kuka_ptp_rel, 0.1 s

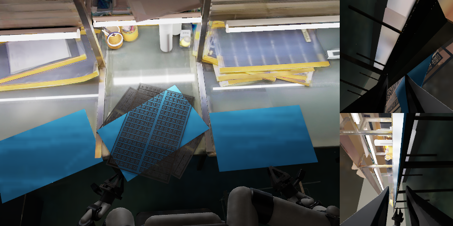R joints 17 88 -35 -80 129 20 -80, 268 -419 1, 86 51 -5, -4 -4 -100, 27. L joints 50 48 14 -107 131 39 -24, 289 245 -42, 89 -45 -10, 28 34 90, 27. Camera -15 34 1224, 43 -2 -90, -5 -100 0

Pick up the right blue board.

R: PTP_REL {A1 -0.61, A2 -1.31, A3 0.72, A4 0.94, A5 -0.20, A6 1.11, A7 0.77}
R: GRIP(28.1)
L: GRIP(27.6)
